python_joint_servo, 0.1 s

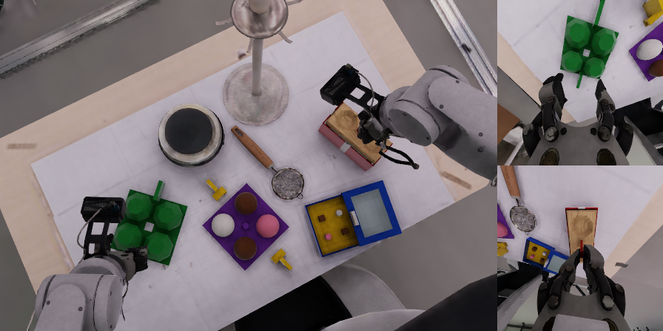R joints -82 -42 68 -107 -47 9 74, 337 -292 121, 18 7 -98, 34 -94 -1, 5. L joints 76 -47 -52 -105 50 9 -62, 339 220 104, 26 -15 -95, -48 -88 1, 56. Camera 230 20 1024, 16 -8 -98, -46 -89 0
right.servo_j([-1.426, -0.738, 1.180, -1.866, -0.827, 0.154, 1.297])
right.gripper.move(0.005)
left.servo_j([1.329, -0.815, -0.900, -1.830, 0.880, 0.153, -1.080])
left.gripper.move(0.056)

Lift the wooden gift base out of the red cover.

right.servo_j([-1.421, -0.721, 1.187, -1.890, -0.819, 0.161, 1.309])
right.gripper.move(0.000)
left.gripper.move(0.057)
